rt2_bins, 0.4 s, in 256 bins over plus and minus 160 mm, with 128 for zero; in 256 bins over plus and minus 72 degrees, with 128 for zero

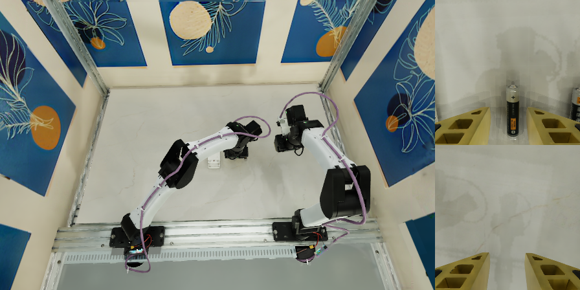R 320 -275 105, 32 5 -95, 16 -99 0, 27. L 334 -77 17, 23 3 -97, -2 -100 -3, 27. Camera -176 3 956, 51 -1 -86, -3 -100 -1

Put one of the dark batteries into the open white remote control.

0 128 128 128 128 128 128 177 128 128 128 128 128 128 178
